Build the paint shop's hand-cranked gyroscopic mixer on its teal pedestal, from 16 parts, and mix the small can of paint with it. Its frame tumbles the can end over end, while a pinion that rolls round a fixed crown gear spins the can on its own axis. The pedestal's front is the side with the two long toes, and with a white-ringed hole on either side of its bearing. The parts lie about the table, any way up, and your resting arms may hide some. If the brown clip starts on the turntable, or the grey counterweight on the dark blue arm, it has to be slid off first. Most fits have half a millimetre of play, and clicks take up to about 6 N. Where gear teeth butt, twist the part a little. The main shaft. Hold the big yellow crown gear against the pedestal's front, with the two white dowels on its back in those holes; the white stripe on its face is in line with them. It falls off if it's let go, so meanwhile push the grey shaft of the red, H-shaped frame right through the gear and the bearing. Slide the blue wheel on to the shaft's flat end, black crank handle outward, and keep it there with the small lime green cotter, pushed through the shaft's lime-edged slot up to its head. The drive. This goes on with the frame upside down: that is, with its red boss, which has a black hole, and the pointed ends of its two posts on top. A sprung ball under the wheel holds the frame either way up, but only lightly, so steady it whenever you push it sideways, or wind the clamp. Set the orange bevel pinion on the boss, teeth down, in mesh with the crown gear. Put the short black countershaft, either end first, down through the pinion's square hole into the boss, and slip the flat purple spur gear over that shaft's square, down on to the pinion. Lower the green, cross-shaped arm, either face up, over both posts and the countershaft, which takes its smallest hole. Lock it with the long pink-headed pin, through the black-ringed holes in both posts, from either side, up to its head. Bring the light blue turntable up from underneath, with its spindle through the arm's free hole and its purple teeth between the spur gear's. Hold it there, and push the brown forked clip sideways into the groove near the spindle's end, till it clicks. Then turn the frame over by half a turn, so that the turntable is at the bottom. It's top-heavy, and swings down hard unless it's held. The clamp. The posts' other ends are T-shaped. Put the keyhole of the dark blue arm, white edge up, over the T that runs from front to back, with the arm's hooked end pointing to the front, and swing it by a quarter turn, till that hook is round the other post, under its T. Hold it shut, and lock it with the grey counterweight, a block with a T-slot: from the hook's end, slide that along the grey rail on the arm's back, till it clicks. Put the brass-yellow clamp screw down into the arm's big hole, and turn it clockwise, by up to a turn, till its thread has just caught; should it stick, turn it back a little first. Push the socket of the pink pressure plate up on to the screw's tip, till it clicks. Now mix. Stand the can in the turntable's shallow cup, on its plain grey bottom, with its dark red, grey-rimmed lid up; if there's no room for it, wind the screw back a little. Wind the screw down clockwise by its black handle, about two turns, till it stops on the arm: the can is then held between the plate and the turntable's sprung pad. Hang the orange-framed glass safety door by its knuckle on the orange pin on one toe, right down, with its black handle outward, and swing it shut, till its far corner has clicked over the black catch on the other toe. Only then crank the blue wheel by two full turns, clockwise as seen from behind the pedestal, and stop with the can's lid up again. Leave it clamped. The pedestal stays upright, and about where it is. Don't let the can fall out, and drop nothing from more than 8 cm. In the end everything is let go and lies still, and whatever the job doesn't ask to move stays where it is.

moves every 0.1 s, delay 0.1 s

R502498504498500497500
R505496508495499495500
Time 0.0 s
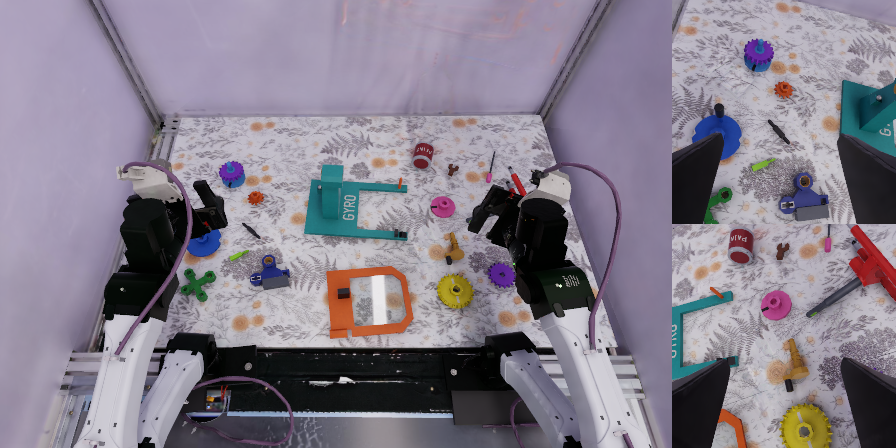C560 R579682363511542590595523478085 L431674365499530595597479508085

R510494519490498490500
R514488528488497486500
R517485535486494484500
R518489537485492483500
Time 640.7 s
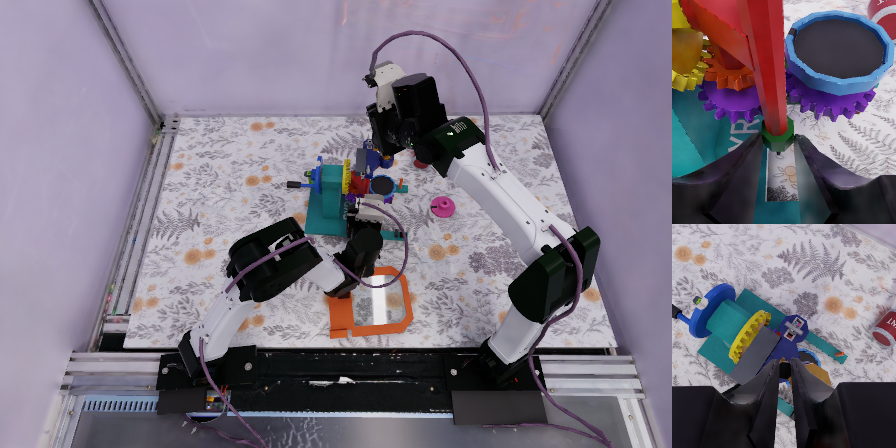C560 R518667402460555573587497550011 L516727395509508599599505490023

R503505497 L499498501
R502505497 L499498501
R502505498 L499498501
R502505498 L499498501
R502505498 L499498501
R502505498 L499498501
R502505498 L499498501
R502504498 L499498501
R502504498
R501504499
R501503499
R501503499
R501503499
R501503499
R500503499
R500503499
R501503499
R501503499
R501503499
R501502502 L500499499
R502501505 L500500499499500500490
R503501508498500500490 L500500498
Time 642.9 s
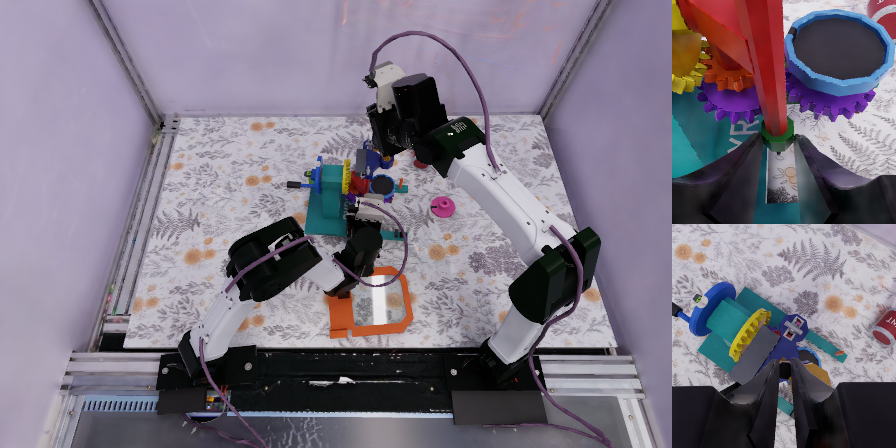C560 R518667401460556573586497550011 L516727396510509599599506490023

R503502512 L500500498498500500490
R503502516 L500500498497500500490
R505503520498501501490 L500500497496500500490
R509503521 L500500497496500500490
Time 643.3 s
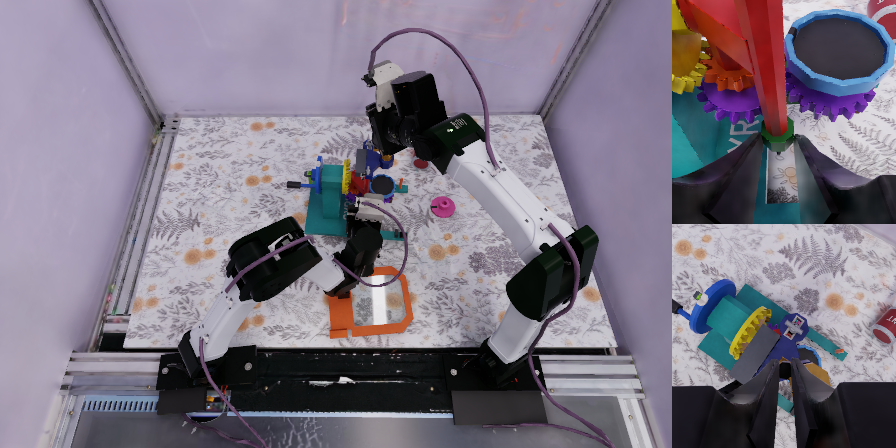C560 R518667402460557571586497551011 L516727395510509599599506490023

R511504522 L500500497496500500490
R514504519498501501490 L500500497496500500490
R515505518 L500500496496500500490
R518505515498501500490 L500500496496500500490
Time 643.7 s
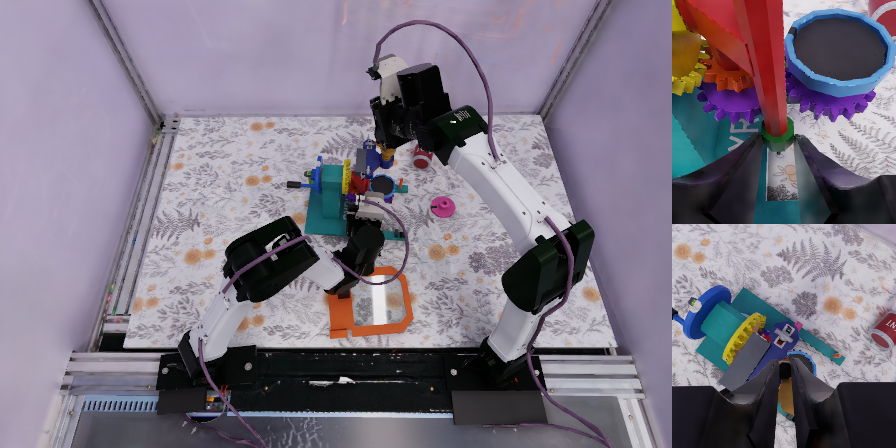C560 R520667406458558570586499552011 L516727395510512599599505490023

R520506512498501499490 L500500496
R520506508497501499490 L500500496
R520506505497501499490 L500500496498500500490
R517506500497501499490 L500499496
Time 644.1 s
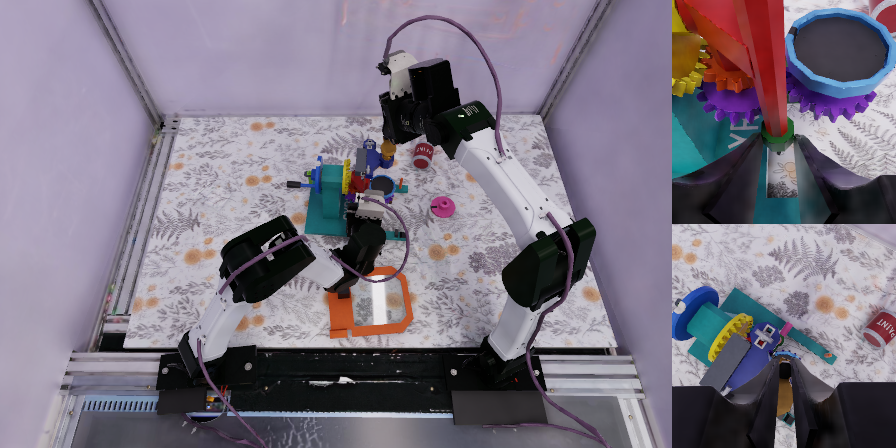C560 R525668408458558570586501551011 L516727395510514598599505490023

R517506497497500499490 L500499495497500501490
R516506493497501499490 L501500496
R514506490 L500500497
R508506486 L500500497
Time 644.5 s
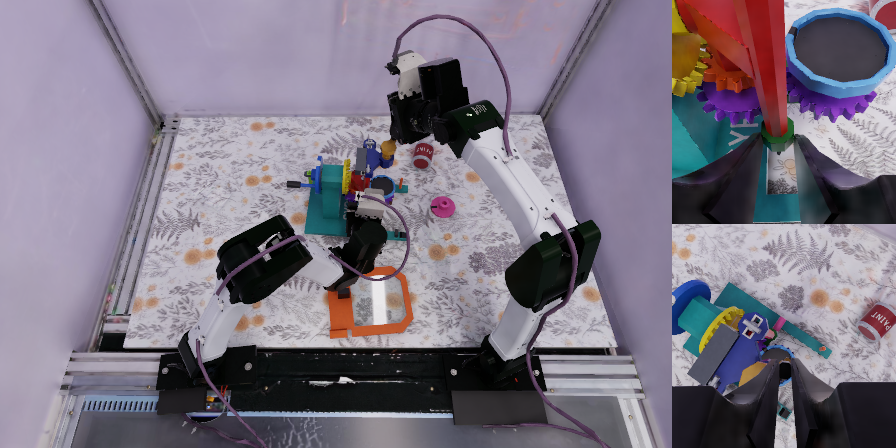C560 R529668407460559570587501550011 L516726395510517598599505489023

R503505484499499499490 L500500497
R500505484 L500500497
R497505485 L500500497
R493504487 L500500498
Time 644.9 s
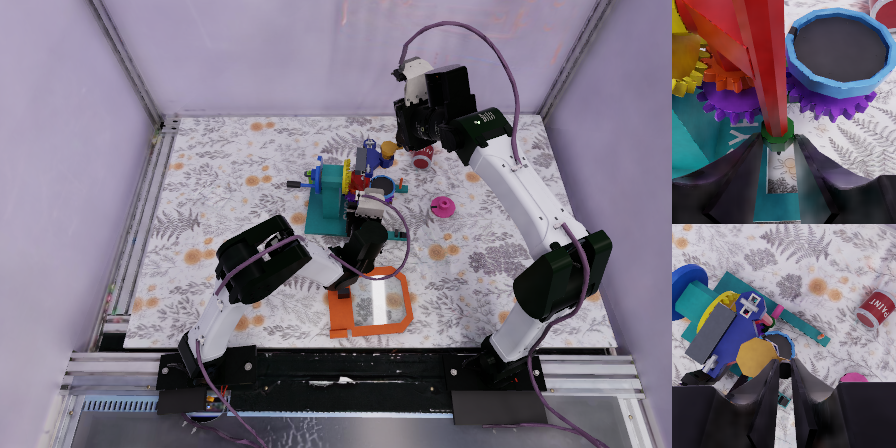C560 R531669402460560569587501549011 L516726394510517598599505489023

R490503489 L500500498
R490503493 L500500498
R489503494 L500500498
R488503496 L500500498
